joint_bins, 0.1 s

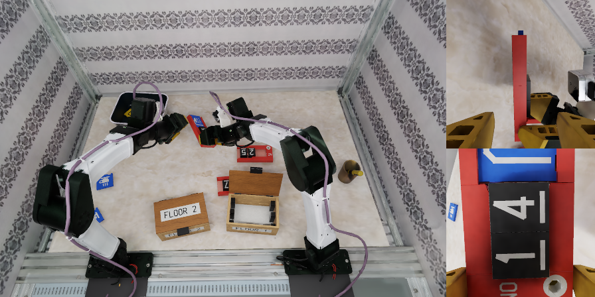R joints 29 120 85 -17 -38 21, 405 30 92, 15 77 -62, 42 -62 -67, 70. L joints -17 92 64 -13 22 -52, 413 121 167, 58 -54 -61, 17 -66 73, 44. Camera -167 -41 893, 56 2 -83, -1 -100 -3

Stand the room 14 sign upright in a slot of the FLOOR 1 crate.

128 128 128 128 128 128 162 128 128 128 128 128 128 122
